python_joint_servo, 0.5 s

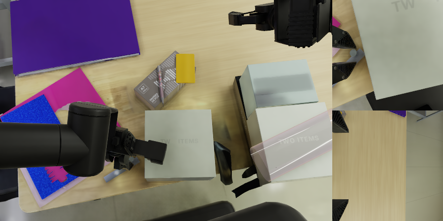R joints -76 -67 83 -103 -113 30 -43, 588 -308 252, 66 0 -75, 0 -100 1, 108. L joints -88 30 -126 -115 33 49 -28, 313 91 38, -6 -8 -99, -91 42 2, 26. Camera 154 17 880, 32 -7 -94, -21 -98 0
right.servo_j([-1.332, -1.163, 1.446, -1.794, -1.966, 0.522, -0.757])
right.gripper.move(0.108)
left.servo_j([-1.536, 0.517, -2.195, -2.008, 0.572, 0.852, -0.494])
left.gripper.move(0.026)

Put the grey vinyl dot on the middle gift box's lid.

left.servo_j([-1.525, 0.475, -2.198, -1.993, 0.569, 0.896, -0.483])
